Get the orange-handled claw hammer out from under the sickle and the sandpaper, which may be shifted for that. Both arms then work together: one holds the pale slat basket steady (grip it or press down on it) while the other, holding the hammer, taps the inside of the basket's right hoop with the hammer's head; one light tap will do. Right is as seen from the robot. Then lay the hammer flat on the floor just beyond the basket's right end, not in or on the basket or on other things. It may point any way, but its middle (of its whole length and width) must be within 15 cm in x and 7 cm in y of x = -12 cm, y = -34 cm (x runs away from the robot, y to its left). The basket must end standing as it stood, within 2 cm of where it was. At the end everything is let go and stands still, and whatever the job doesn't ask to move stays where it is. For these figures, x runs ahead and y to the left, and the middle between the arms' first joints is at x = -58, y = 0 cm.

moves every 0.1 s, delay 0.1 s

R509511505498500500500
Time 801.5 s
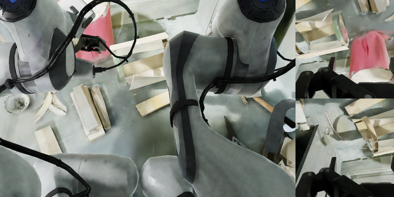C559 R541630372503586551400501506089e520590222 L450632376504587550400502504088e453591224

R519521510496500500500
R528530515494500500500
R536535519493500499500
R540537521493500499500
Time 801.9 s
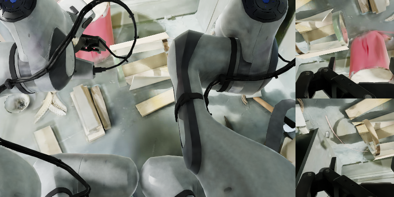C559 R543634373502588548400499506089e521588224 L450632376504587550400502504088e453591224

R541536521493500498500
R542534521493500498500
R543532521493500497500
R543531521493500497500
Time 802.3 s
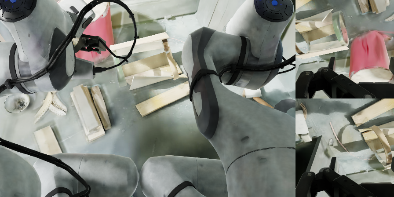C559 R553647378500591542400498506089e524578236 L450632376504587550400502504088e453591224

R544531521492500497500
R544532521492500497500
R543532521492499497500
R542532522492499497500
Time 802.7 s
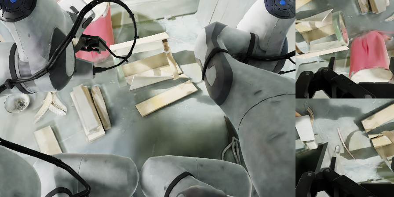C559 R561656382500593536400498507089e527571247 L450632376504587550400502504088e453591224

R541533523493499498500
R538532524493499498500
R537533525493499499500
R526522521495499500500e507492551 Le500500500
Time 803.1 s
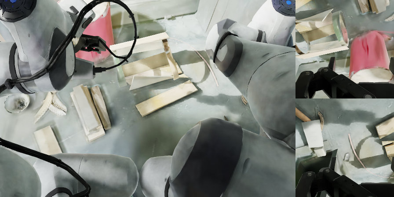C559 R574667386502596527400500508089e530565265 L450632376504587550400502504088e453591224

R525522522496499500500
R517513518e501497538 Le500500500
R520517519498499501500
R525522519497499501500
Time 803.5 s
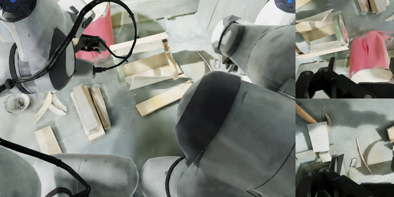C559 R580675390502598522400501507089e532563278 L450632376504587550400502504088e453591224

R532528521495500501500
R528523518496500500500e503503550 Le500500500
R529525520496500500500
R530527521496499500500
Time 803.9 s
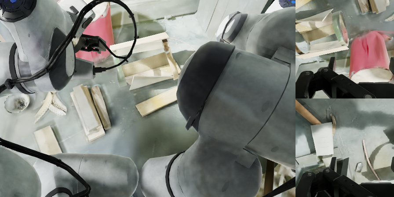C559 R586681393501599517400500507089e533563290 L450632376504587550400502504088e453591224

R534530522495499500500
R538533522494500500500
R540535523494500500500
R539536523493500501500
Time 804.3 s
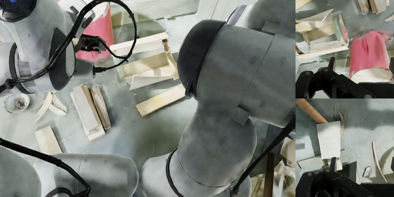C559 R594690397502599512400501507089e535566305 L450632376504587550400502504088e453591224

R537534521493500501500
R528524518495500502500
R523520516496499502500
R518516515497499503500
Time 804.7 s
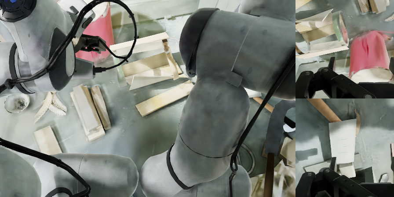C559 R603700401503600505400502508089e537573320 L450632376504587550400502504088e453591224

R515513513498499503500
R513511512498499503500
R511510511499499503500
R509508510499499503500
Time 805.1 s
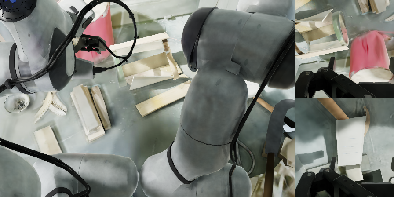C559 R608704403503600502400503508089e539577327 L450632376504587550400502504088e453591224

R508507510499500503500
R508506509500500503500
R507506509500500503500
R507506508500500503500
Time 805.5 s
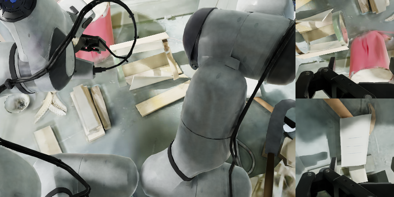C559 R610706404503600500400503508089e540579330 L450632376504587550400502504088e453591224

R504504507500499503500
R503502507501499503500
R501501506501499503500
R500499505501499503500
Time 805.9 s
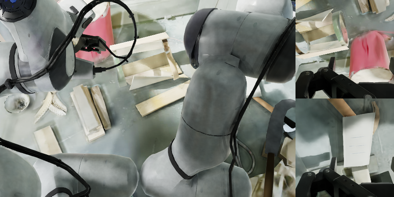C559 R612708405503600499400503508089e541581332 L450632376504587550400502504088e453591224

R500499504501499503500
R500499504501499503500
R500499504501500503500
R500499504501500503500
R500499504501500503500
R500499504501500503500
R500499504501500503500
R501499504501499503500
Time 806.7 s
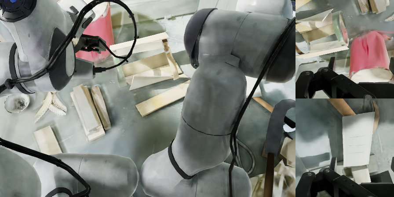C559 R611708406502600499400502508089e541581332 L450632376504587550400502504088e453591224

R501500503
hold
hold
hold
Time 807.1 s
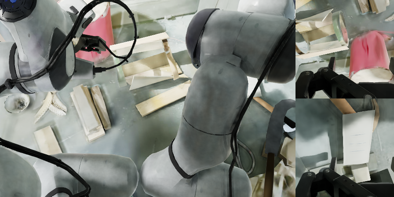C559 R612708406500600500400500508089e542581332 L450632376504587550400502504088e453591224

hold
hold
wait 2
R501514500
R502528500500501500500
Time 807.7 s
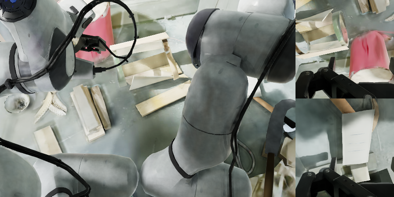C559 R612708407500600500400500507089e542582333 L450632376504587550400502504088e453591224

R502530500
R505535502
R506532504
R506529505
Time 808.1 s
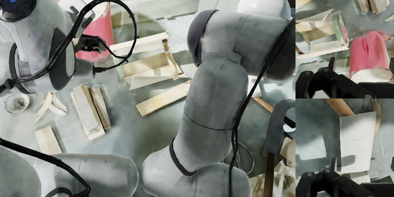C559 R611716406498600499400498508089e544585336 L450632376504587550400502504088e453591224

R505519504
R505515504
R504512504
R504511504
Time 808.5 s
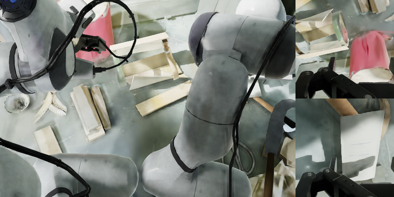C559 R611723406498600498400498508089e545589339 L450632376504587550400502504088e453591224

R504511503
R504511503
R504509502
R503508503
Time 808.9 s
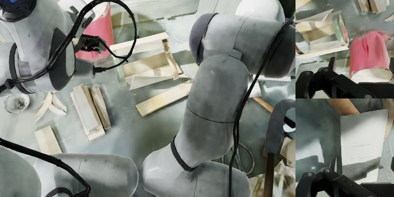C559 R611726406498600498400498508089e546590340 L450632376504587550400502504088e453591224

R503508503
R503507503
R504505503
R504503502
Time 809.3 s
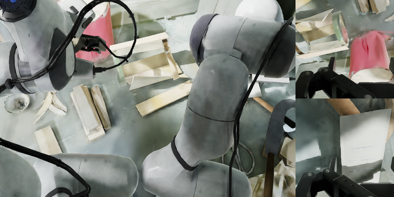C559 R611729406498600498400498508089e546592341 L450632376504587550400502504088e453591224

R504501502
R503500503
R503500503502501498460
R503500503502501498460
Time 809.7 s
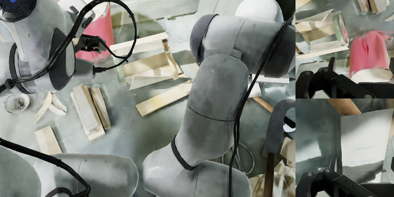C559 R611729406498600498400498508088e546592342 L450632376504587550400502504088e453591224

R503500502502500498460
R503501502502500498460
R503501502501500498460
R503501502501500498460
